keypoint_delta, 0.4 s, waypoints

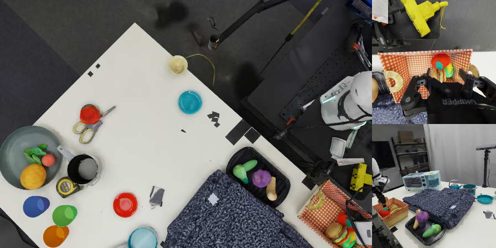R 617 1105 -212, 11 99 -8, 72 -13 -68, 88. Camera 1215, 0 99 14, 100 0 0

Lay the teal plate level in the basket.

R367458582516477529438520586
